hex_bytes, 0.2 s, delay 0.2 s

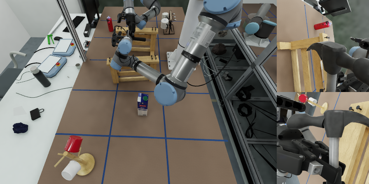R -54 642 975, 10 55 -83, -32 81 49, 26. L -84 635 965, 0 40 92, 16 -90 40, 25. Camera 1011, -1 81 58, 100 1 0

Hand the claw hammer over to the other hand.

7FF805800800800800F0A8007FD804800800800FFF
